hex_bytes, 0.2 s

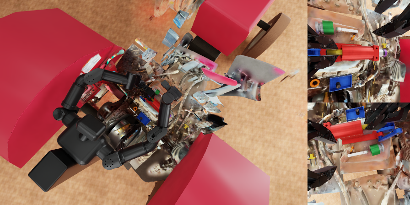R 139 1345 228, -4 100 -6, 78 6 62, 65. L -17 1392 246, 35 87 -35, -69 -1 -73, 16. Camera 1586, 0 99 15, 100 0 0

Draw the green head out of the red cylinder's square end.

8008008008008008005C58207FA80F800800800FFF
